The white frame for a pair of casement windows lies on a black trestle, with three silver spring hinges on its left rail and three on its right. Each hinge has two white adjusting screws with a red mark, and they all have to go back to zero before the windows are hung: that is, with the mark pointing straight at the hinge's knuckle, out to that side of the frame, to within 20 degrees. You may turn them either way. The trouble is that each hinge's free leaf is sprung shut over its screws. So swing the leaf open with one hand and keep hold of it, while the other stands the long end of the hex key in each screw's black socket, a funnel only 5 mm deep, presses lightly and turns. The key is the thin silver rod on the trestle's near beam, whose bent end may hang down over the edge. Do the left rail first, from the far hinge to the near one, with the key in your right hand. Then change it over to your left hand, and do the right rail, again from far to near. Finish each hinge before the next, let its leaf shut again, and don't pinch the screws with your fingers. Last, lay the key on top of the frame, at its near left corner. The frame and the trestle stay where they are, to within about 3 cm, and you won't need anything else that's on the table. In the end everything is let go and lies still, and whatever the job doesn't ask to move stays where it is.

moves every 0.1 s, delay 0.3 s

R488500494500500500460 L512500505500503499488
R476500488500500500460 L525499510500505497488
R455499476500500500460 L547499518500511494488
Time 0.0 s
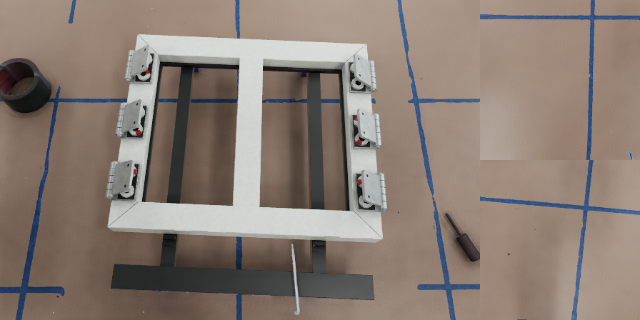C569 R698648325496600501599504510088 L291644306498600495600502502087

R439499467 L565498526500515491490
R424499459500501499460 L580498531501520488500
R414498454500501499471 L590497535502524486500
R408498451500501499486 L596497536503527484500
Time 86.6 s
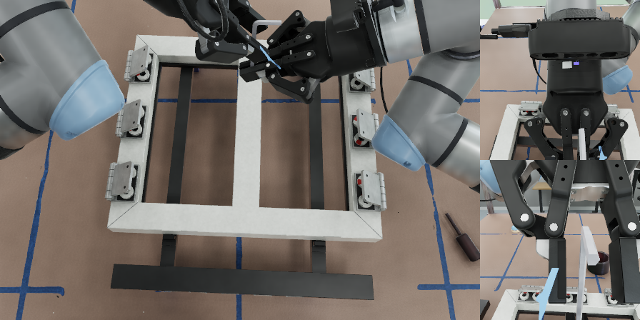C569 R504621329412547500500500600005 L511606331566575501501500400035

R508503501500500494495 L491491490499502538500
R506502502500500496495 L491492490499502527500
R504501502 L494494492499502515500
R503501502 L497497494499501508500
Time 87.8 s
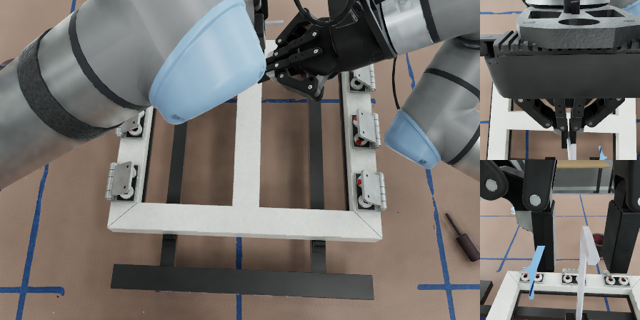C569 R508622329418558500500500600005 L508603329511599499499500400035

L503500501500499499465
L505500502500499499465
L504500502500499500465
L503500502
L503499501500500500481
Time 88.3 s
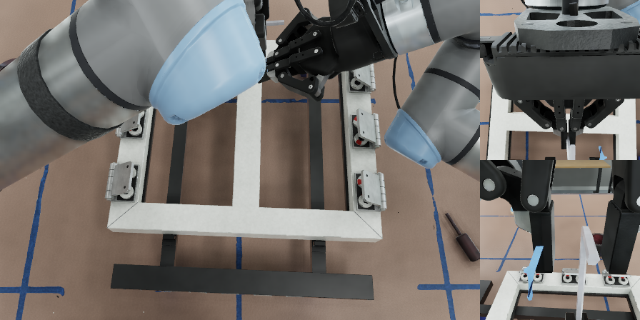C569 R508622329418558500500500600005 L509603329512599500499500400034

L502499501500500500495
L502499500500500500495
L501499500500500500495
hold
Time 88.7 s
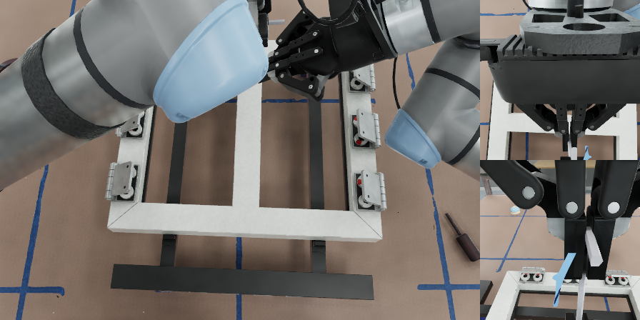C569 R508622329418558500500500600005 L509603330512599499500499400005

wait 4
R500500500500500500540
R500500500500500500540
R500500500500500500540
R500500500500500500540
R500501500500500500540
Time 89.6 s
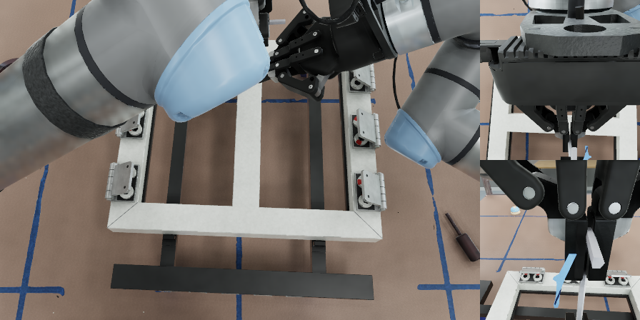C569 R508622329418558500500500600005 L510603330512599499500499400005

R500501500500500500540
R500501500500500500534
R500501500500500500532
R500500500500500500527
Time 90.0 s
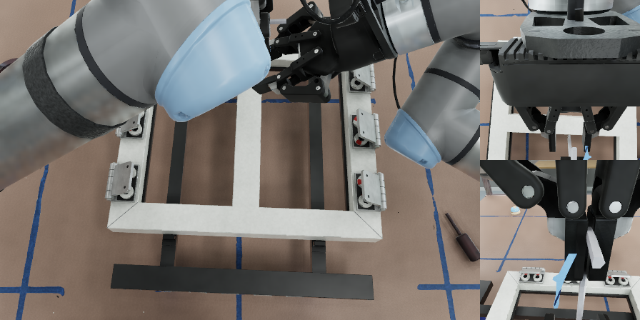C569 R508622329418558500500500600044 L510603330512599499500499400005

R500500500500500500515
hold
hold
hold
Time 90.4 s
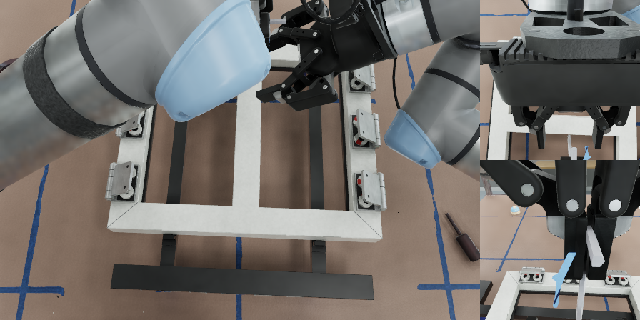C569 R508622329418558500500500600075 L510603330512599499500499400005

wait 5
R510492500
R521485500
R543477503 L505505505500493500495
R561473506 L509510509499485499495
R577485515500501498500 L516517516497471499495
R587498523 L521522520496459498495
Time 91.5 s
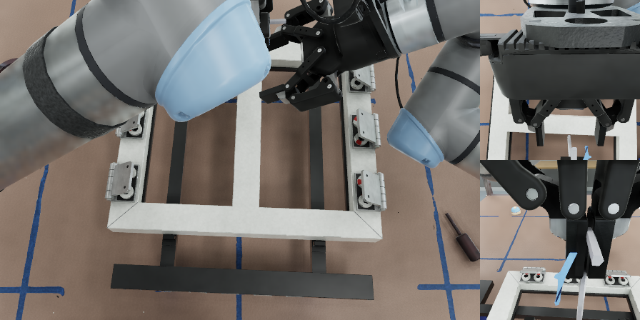C569 R510621329418558500500500600076 L510603330512599499500499400005

R592514531500502496500 L525526524494447498495
R594526536500502496500 L527528526493439498495
R595534539500502495500 L527528526492434497495
R595538540500502494500 L527528526492431497495
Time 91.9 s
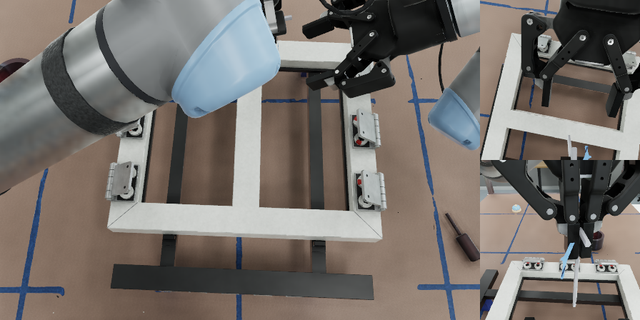C569 R527617332419558500500500600076 L513607333513599500520498402005

R595540541500502494500 L526528526491430496495
R596540541500502494500 L526527525491429496495
R591545542500502495500 L526528526491429496495
R587550542500502495500 L526528526490429496495
